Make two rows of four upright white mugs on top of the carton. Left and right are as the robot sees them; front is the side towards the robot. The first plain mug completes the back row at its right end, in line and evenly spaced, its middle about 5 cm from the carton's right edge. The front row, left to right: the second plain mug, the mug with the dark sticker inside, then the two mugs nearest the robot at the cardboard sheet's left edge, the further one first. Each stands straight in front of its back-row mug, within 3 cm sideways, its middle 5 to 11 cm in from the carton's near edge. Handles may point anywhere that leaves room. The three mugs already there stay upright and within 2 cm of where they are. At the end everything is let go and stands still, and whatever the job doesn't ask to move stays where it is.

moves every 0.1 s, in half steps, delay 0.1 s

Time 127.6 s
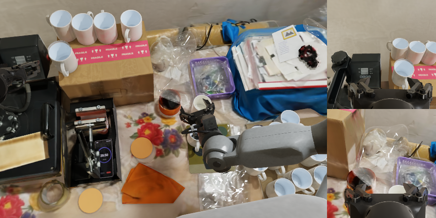C565 R525737355483556581596492526089e613643302 L400658357489563577599502513089e371602221

R545542346486516516500e535540458
R529524404490510510500e522522472
R514516456493504503500e511508488
R504506489
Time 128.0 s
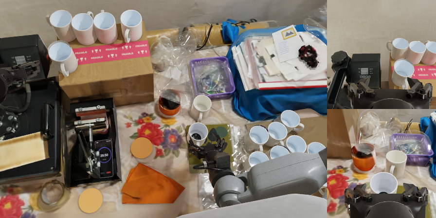C565 R531742335485560578598501519089e618649296 L400658357489563577599502513089e371602221

hold
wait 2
R498512502
R494522507
R494524509
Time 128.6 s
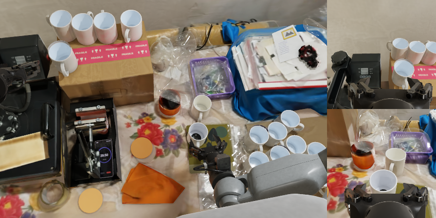C565 R531744335485560578598501518089e618650297 L400658357489563577599502513089e371602221

R496524509
R497528512
R498524510e499516494
R497522514e501516494
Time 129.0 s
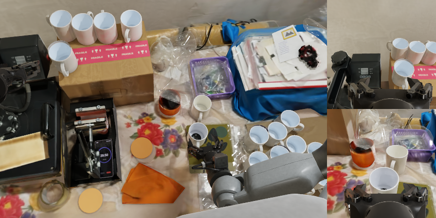C565 R530749337485560578598501519089e616653297 L400658357489563577599502513089e371602221

R497524516
R498524518
R494520519
R495520523
